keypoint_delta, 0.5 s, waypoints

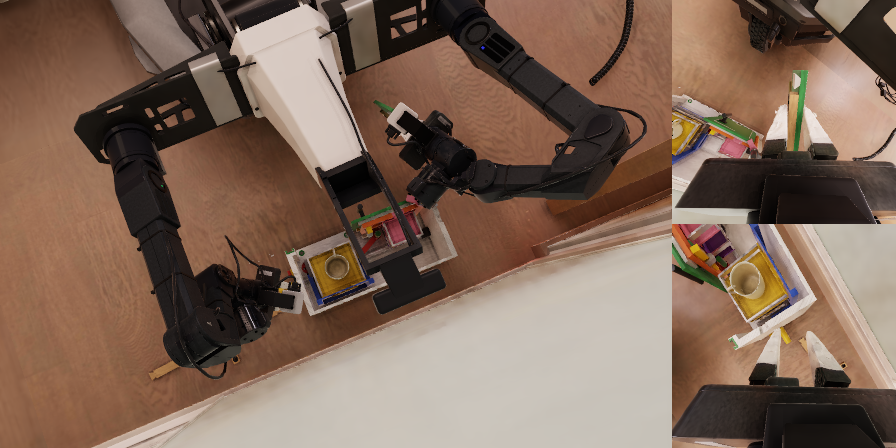R -105 1286 32, 53 85 -3, -18 8 -98, 31. L 147 1133 360, -38 74 56, 62 -25 74, 16. Camera 1494, 0 99 15, 100 0 0

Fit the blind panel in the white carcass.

R435567455470524455415523473 L500500498489503488507496509
